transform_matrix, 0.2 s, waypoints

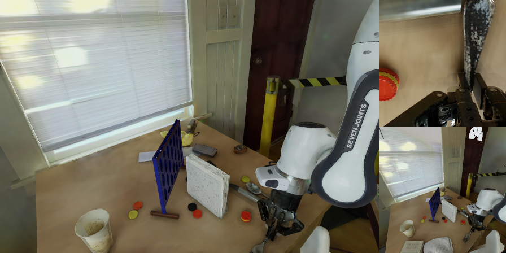R 402 96 14, 11 24 -96, -91 41 0, 12. Camera 425 524 587, 41 -78 -47, -90 -44 -6
matrix: -0.395 -0.913 0.106 0.402 -0.880 0.409 0.243 0.096 -0.265 0.003 -0.964 0.014; gripper: 0.012

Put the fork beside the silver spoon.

matrix: -0.395 -0.912 0.108 0.397 -0.878 0.410 0.246 0.096 -0.269 0.003 -0.963 0.039; gripper: 0.000
